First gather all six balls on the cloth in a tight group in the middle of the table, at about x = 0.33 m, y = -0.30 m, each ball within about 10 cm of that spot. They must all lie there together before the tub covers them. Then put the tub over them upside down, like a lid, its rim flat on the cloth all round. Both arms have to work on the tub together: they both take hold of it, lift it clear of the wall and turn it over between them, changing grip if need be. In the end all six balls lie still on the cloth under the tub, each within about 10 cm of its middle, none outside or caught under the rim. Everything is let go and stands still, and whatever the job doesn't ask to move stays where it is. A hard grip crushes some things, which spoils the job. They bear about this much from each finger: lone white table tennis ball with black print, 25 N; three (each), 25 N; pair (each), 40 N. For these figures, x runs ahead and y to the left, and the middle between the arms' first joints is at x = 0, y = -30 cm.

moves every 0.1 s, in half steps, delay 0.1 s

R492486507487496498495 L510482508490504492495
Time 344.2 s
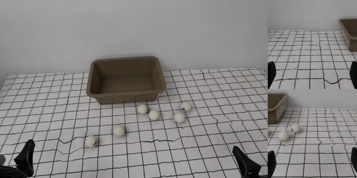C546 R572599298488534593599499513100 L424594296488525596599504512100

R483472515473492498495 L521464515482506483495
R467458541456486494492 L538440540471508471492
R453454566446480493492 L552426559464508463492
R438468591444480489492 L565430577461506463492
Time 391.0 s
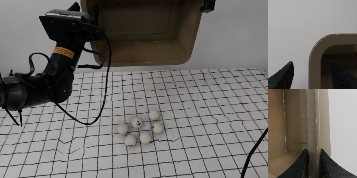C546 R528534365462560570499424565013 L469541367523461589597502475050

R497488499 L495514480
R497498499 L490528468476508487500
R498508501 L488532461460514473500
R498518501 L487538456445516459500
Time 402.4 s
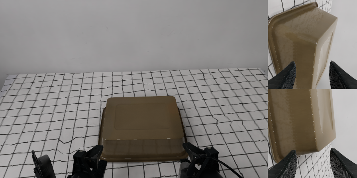C546 R531610299471542586507411546044 L478611298524543587494411545044

hold
hold
hold
hold
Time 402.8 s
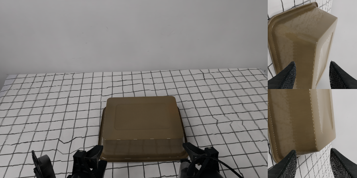C546 R531610299471542586507411546044 L478611298524543587494411545044

hold
hold
hold
hold
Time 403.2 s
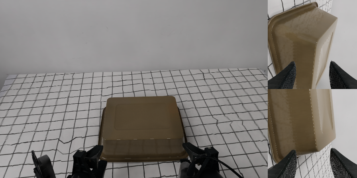C546 R531610299471542586507411546044 L478611298524543587494411545044

hold
hold
hold
hold
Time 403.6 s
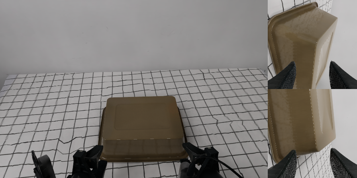C546 R531610299471542586507411546044 L478611298524543587494411545044

done
